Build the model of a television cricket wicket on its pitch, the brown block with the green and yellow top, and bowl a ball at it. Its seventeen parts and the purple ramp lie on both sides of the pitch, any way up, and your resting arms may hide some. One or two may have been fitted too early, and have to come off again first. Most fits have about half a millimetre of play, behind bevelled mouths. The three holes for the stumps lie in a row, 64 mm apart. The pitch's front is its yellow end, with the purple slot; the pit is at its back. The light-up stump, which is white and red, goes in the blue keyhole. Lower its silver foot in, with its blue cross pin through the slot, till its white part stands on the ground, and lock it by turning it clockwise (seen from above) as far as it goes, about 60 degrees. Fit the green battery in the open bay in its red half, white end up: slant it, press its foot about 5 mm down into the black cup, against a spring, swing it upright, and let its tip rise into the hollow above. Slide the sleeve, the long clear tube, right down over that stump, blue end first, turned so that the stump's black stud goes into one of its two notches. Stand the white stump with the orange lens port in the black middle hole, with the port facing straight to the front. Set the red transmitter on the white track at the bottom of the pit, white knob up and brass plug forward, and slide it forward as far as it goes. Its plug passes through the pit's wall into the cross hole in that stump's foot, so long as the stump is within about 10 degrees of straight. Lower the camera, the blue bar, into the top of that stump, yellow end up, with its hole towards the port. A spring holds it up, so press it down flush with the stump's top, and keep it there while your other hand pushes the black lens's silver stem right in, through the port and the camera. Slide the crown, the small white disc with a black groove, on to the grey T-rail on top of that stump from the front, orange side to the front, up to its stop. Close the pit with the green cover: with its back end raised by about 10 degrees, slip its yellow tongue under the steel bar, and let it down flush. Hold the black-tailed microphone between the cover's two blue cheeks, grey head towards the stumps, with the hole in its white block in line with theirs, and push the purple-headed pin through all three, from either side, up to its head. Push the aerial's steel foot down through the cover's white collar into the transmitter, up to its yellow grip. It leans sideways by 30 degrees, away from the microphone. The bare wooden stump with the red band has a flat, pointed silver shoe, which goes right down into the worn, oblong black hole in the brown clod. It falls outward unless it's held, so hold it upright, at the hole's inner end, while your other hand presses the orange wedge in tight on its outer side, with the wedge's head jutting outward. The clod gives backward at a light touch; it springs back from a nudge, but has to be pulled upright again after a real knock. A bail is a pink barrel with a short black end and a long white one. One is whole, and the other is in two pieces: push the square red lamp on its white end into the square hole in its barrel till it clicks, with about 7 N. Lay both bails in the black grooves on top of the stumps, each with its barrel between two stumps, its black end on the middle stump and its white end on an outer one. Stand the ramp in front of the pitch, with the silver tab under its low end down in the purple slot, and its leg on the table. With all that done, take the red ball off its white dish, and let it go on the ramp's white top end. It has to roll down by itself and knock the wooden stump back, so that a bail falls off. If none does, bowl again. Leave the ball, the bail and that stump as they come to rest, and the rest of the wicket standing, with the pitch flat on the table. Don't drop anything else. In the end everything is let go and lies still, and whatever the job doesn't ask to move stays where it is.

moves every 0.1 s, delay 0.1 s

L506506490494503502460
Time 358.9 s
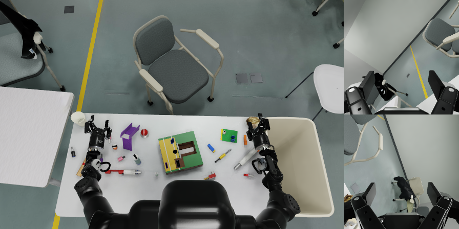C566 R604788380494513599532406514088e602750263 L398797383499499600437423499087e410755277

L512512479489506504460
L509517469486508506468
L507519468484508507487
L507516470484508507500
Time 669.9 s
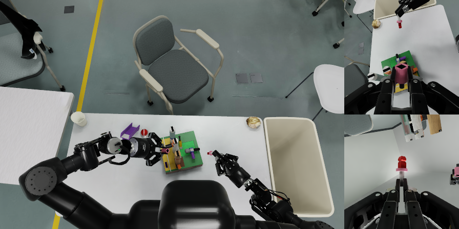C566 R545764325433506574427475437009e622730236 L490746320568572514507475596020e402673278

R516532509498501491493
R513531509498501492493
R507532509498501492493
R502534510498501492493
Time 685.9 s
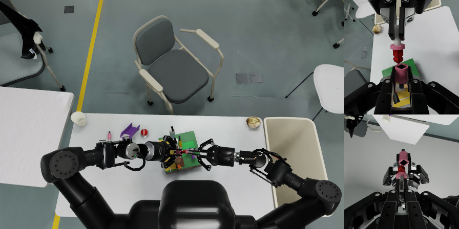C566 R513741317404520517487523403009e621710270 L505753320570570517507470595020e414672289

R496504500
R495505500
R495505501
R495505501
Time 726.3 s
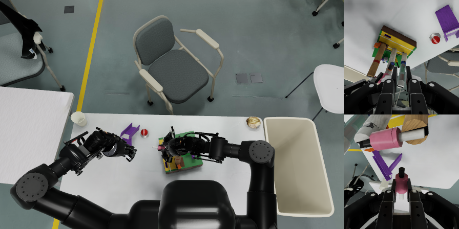C566 R482774332446582520487515402020e572701304 L454763326540590518563487423017e395677273

R503491513492516499490 Le504495500
R505492512492516500490 Le504495500
R506492512492516500490
R508495512491517499490e495492500
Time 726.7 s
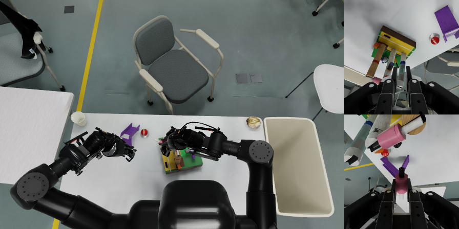C566 R485770338453585522461502408020e571700304 L453763326539590518563488424017e396676272

R508495511492517500490e494488500
R509495512493516500490
R510497511492516500490
R511499511492517500490
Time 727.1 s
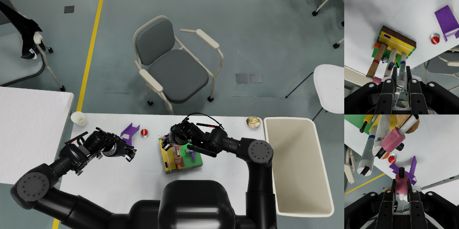C566 R489769342458588522439490421020e570698304 L453763326539590518563488424017e396676273

R510500510492517501490e497491499
R511501511492516502490e498489499
R513501514493516502490
R512504513492517503490
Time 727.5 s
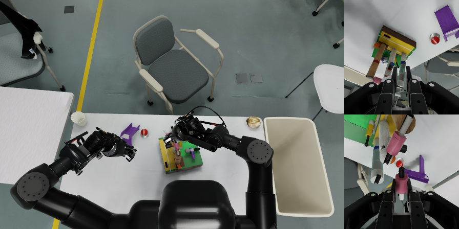C566 R493769346461590520423480440020e569696304 L453763326539590518563488424017e396676273

R510506511492516503490
R506504507495510502490e497492499
R504504505496508502490e496490499
R504502505496509502490
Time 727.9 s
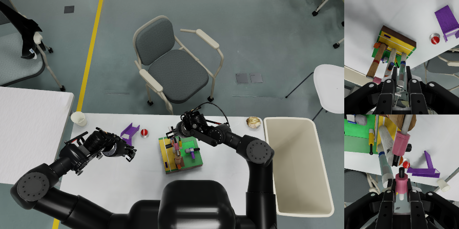C566 R496771348461590518415472455020e569696304 L453763326539590518563488424017e396676273

R504504505495510503490
R503504503497506502490
R502504503497506502490e498496499
R501505503496509503490e497495499 Le503496500
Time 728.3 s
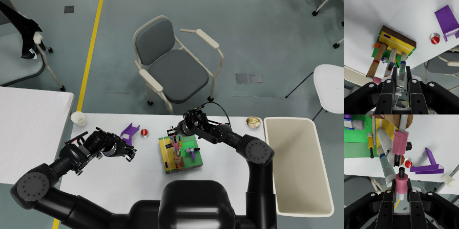C566 R497773349459590517412466468020e569695304 L453763326539590518563488424017e396675273

R502505504496509503490 Le503496500
R502504502497507503490
R501503501499504501490
hold
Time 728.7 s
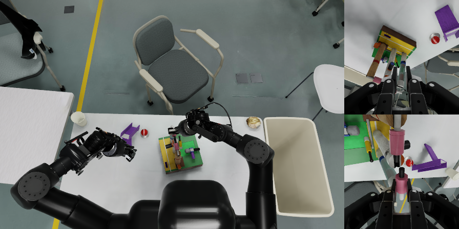C566 R497774351458589517410462477020e569695304 L454763326540590518563488423017e397675273

hold
hold
R499504500
R499507501499500500490
R500505501
